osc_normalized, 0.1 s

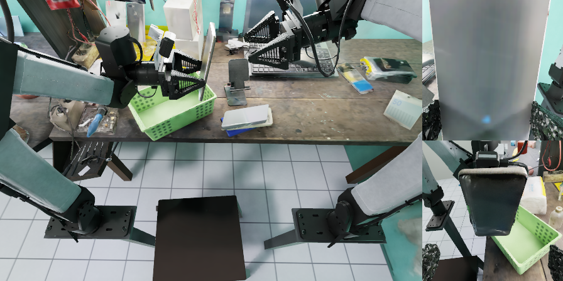R 321 -78 270, -6 96 -27, 99 1 -17, 94. L 308 38 205, 3 -100 -3, -98 -4 17, 75. Camera -84 4 548, 51 1 -86, 1 -100 0

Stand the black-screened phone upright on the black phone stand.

[0.001, 0.015, 0.001, -0.006, 0.000, -0.005, -1.00, 0.000, 0.000, 0.000, 0.000, 0.000, 0.000, -0.37]
